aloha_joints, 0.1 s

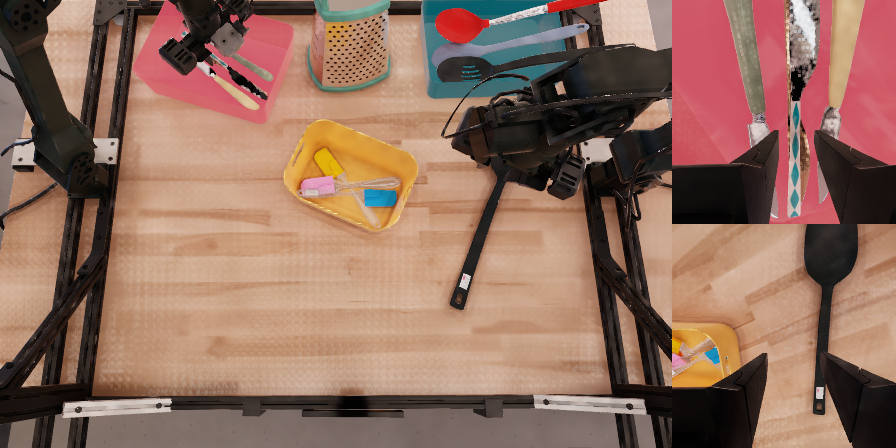R joints 10 79 65 -70 4 123, -30 -214 150, 7 12 -99, -40 -91 -14, 39. L joints 51 110 68 -49 -1 92, 258 253 24, 0 1 -100, -75 66 0, 25. Camera -300 27 831, 27 0 -96, 0 -100 0
[0.888, 1.918, 1.194, -0.862, -0.018, 1.599, 0.32, 0.178, 1.382, 1.126, -1.214, 0.078, 2.150, 0.49]

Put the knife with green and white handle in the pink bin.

[0.888, 1.914, 1.199, -0.873, -0.018, 1.599, 0.32, 0.178, 1.382, 1.126, -1.214, 0.078, 2.150, 0.50]
